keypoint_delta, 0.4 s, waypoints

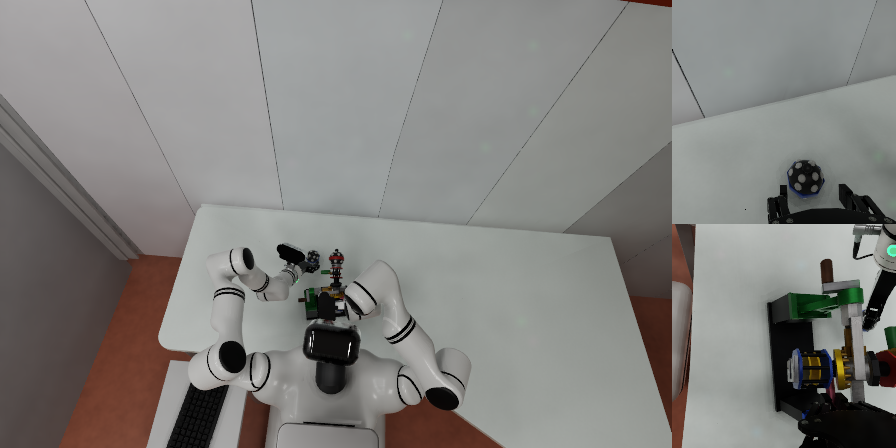R 73 1276 469, -4 91 42, -5 -42 91, 9. L -68 1351 638, 29 71 64, 91 0 -41, 61. Camera 1423, 2 86 51, 100 -3 0

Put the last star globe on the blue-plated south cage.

R500500500500496508501504492 L513536532502499500494498503
